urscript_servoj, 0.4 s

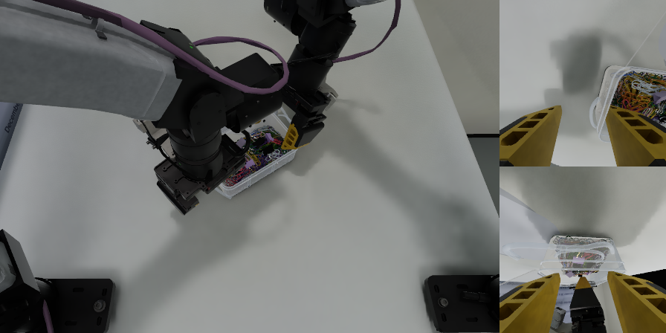R joints 37 121 87 -58 -31 85, 256 -11 54, -34 39 -86, -76 -66 0, 61. L joints -55 97 54 -48 -5 -98, 167 95 36, 6 5 -100, 69 -73 1, 56. Camera -60 30 513, 48 -1 -88, -1 -100 0
servoj([0.6430, 2.1185, 1.5193, -1.0140, -0.5399, 1.4868]) # right
rq_move(89) # right
servoj([-0.9539, 1.6863, 0.9511, -0.8409, -0.0795, -1.7155]) # left
rq_move(104) # left

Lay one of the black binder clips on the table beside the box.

servoj([0.6611, 2.0999, 1.5310, -1.0268, -0.5028, 1.5607]) # right
rq_move(88) # right
servoj([-0.9572, 1.6743, 0.9520, -0.7844, -0.0969, -1.7180]) # left
rq_move(134) # left
